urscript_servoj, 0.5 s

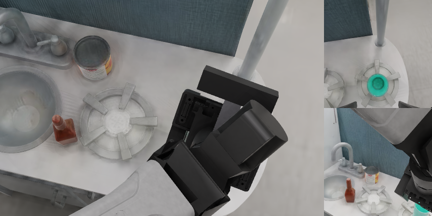R joints -37 86 45 -16 -18 -26, 279 -167 116, 60 -5 -80, -11 -99 -1, 74. Camera 106 -139 820, 29 8 -95, 27 -96 0
servoj([-0.6488, 1.5066, 0.7896, -0.2870, -0.3208, -0.4459])
rq_move(1)

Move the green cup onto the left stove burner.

servoj([-0.6015, 1.6562, 0.8389, -0.2364, -0.2647, -0.4197])
